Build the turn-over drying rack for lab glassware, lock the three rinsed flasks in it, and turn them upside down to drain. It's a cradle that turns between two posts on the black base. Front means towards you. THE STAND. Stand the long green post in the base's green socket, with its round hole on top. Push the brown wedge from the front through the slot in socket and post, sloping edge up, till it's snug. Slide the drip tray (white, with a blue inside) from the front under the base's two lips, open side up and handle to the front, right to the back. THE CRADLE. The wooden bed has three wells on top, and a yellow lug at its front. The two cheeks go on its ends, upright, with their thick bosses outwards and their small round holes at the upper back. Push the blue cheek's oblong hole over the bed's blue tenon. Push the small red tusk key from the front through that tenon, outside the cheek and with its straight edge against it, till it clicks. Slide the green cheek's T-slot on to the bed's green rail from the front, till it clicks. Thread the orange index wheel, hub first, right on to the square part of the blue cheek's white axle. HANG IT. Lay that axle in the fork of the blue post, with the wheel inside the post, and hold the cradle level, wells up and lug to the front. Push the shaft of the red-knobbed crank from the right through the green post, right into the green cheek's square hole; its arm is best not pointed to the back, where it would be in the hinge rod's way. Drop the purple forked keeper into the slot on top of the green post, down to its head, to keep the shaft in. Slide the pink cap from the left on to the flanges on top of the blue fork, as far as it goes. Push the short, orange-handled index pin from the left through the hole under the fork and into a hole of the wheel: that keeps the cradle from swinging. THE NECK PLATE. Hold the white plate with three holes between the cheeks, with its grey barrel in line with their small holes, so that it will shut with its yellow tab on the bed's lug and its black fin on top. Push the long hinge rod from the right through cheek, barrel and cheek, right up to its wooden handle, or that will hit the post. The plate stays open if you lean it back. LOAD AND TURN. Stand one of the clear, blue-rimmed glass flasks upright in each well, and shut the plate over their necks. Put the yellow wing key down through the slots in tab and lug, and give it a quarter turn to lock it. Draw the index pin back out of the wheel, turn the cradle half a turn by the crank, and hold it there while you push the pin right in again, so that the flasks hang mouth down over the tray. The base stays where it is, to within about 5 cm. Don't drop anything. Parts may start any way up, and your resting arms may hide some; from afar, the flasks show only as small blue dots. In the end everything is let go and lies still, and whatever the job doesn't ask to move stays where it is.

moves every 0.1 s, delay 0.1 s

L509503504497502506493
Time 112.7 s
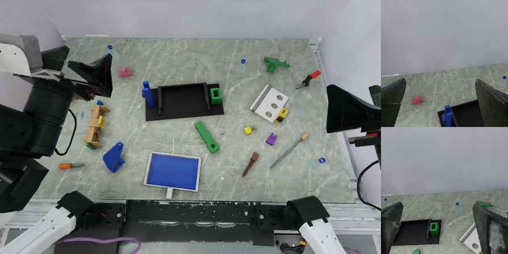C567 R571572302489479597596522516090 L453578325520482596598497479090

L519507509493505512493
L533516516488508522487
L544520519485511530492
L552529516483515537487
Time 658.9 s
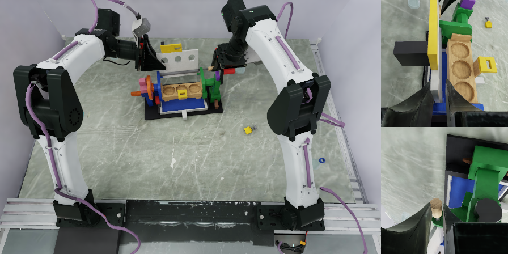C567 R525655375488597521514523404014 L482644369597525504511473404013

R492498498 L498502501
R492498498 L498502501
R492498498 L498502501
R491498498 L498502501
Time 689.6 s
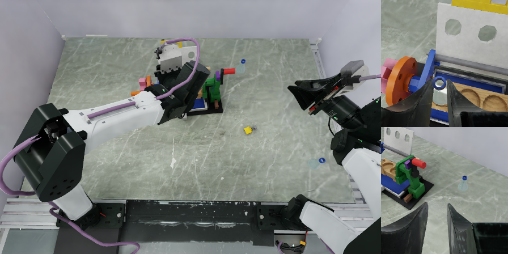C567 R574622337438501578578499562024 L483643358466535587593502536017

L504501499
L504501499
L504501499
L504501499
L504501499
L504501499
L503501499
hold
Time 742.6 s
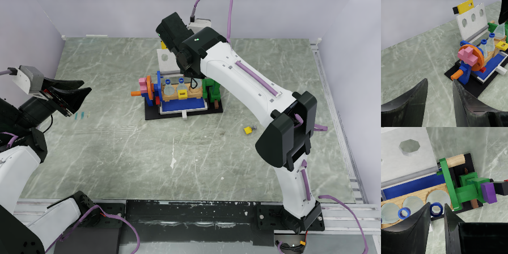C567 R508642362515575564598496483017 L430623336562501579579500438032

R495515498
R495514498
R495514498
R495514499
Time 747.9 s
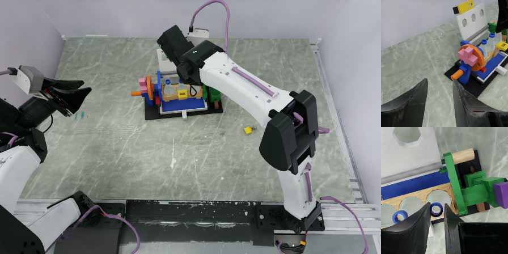C567 R507649361512575565599497484017 L430623336562501579579500438032

R501503500
R501502500
R501502500
R501502500
R501502500
R501502500
R501503500
R501502500
R501502500
R501502500
R501502500
R501502500
R501502500
R501502500
R501502500
R501502500
R501502500
R501502500
R501502500
R501502500
R501502500
R501502500
R501502500
R501502500
R501502500
R501502500
R501502500
R501502500
R501502500
hold
R501502500500501499516
R501502500500501500516
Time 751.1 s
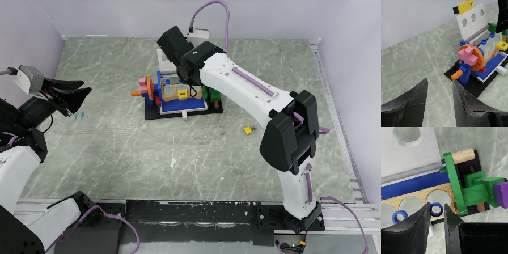C567 R507649361512575565599497484017 L430623336562501579579500438032

R501502500500501500515
hold
R501502500
R501502500
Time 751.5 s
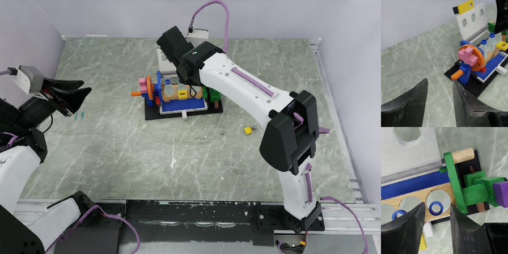C567 R507649361513574566599497484031 L430623336562501579579500438032

hold
R499492495
R498482490500502501500
R497474484
R495466481502501503500
R489460485506499504511
R486457489509496505511
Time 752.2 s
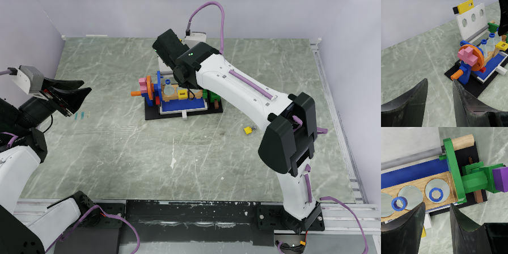C567 R506648356514576564599494485033 L430623336562501579579500438032

R476453506519490506525
R467453520526485506518
R464453533532483506530
R461450542535482506519
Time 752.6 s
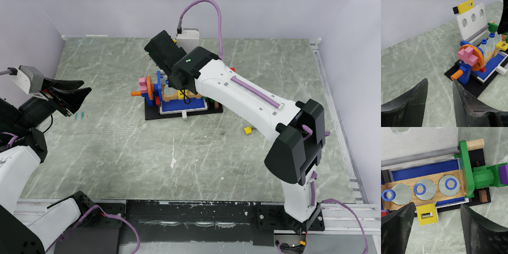C567 R500641355507568573600496494061 L430623336562501579579500438032

R468455548533486505526
R476457551531490505514
R478454548526493507510
R478457543521494509500
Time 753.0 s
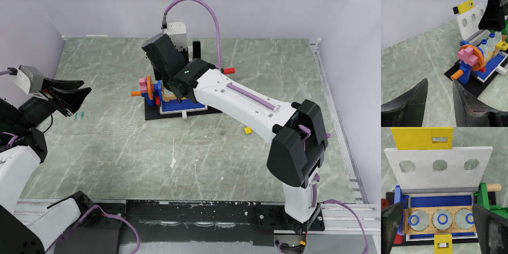C567 R491635365495548588600496508089 L430623336562501579579500438032

R485470533513496506500
R489480526509497504500
R491485517506497504500
R492486512505497504500
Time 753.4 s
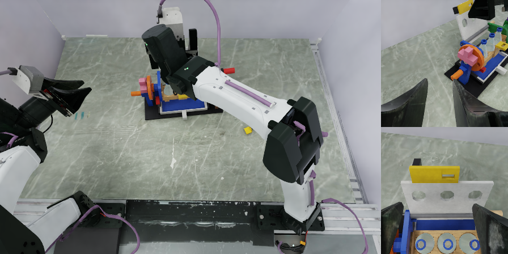C567 R489629372492538592599497510089 L430623336562501579579500438032

R492486511504498505500
R492487511504498505500
R492487511504498505500
R493488510504498505500
R493488510504498505500
R493488510504498505500
R493488510503498504500
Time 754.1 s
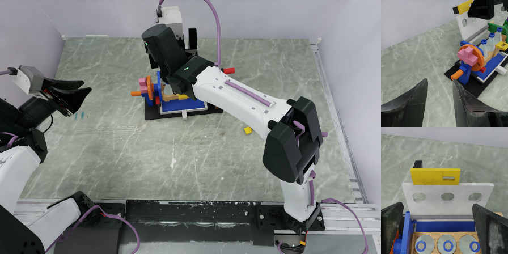C567 R489629373492538592599497510089 L430623336562501579579500438032

R493488510503498504500
R493489509503498504500
R495491508502498504500
R495493508502498503500
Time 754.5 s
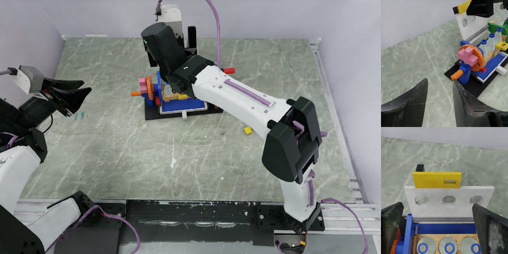C567 R488628373491537593599497510089 L430623336562501579579500438032

R495493507502498503500
R495493507502498503500
R495492507502498503500
R495493507502498503500
R495493507502498503500
R495493507502498503500
R495493507502498504500
R495493507502498504500
R495493507502498503500
R495494505502498503500
